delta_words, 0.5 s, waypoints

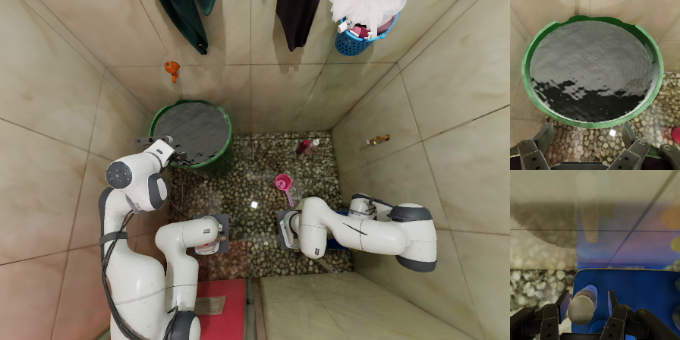R 783 1213 -31, 35 94 2, 6 0 -100, 53. L -359 732 262, -4 88 48, 100 0 8, 87. Camera 1544, 2 97 25, 100 -2 0

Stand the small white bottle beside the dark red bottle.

R right 1 up 4 away 3 tipaway 0 close 40
